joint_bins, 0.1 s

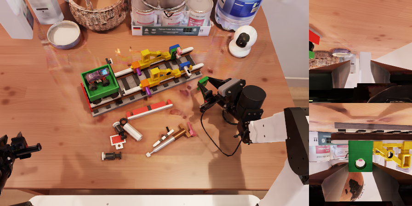R joints 2 111 37 56 -31 -11, 436 -181 76, 78 57 -26, -59 80 0, 36. L joints 12 23 26 -39 0 -1, 205 349 150, 79 20 -58, -25 97 0, 34. Camera 3 -4 784, 45 -2 -90, 2 -100 3

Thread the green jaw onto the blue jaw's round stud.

128 128 128 128 128 128 67 128 128 128 128 128 128 100
